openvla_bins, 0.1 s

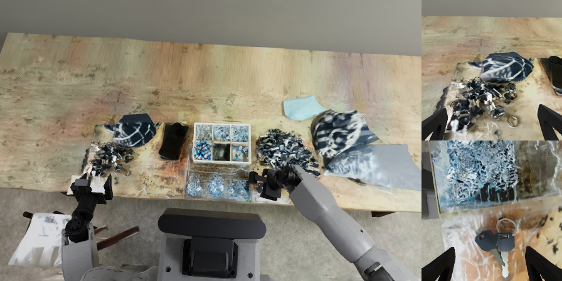R 211 189 1320, -34 31 89, 16 -91 38, 69. L -412 134 1190, 7 -74 67, 100 6 -5, 89. Camera 1331, 1 -37 -93

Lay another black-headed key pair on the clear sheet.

139 116 125 127 133 118 197 128 128 128 128 128 128 252
